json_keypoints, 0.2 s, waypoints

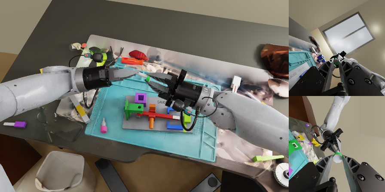R 453 84 215, 22 96 15, 24 -20 95, 23. L 460 123 219, 22 -97 12, -49 0 87, 11. Camera 83 40 790, 47 7 -88, 16 -99 0
{"right": {"points": [427.1, -32.1, 197.3, 448.1, 87.9, 194.8, 458.4, 79.4, 235.4]}, "left": {"points": [433.5, 239.7, 204.5, 451.9, 123.3, 232.3, 467.3, 123.5, 205.1]}}

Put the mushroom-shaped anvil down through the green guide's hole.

{"right": {"points": [427.0, -32.4, 196.9, 450.8, 85.4, 204.9, 455.6, 81.4, 223.9]}, "left": {"points": [433.5, 239.6, 204.3, 448.5, 123.3, 238.2, 470.6, 123.5, 199.2]}}
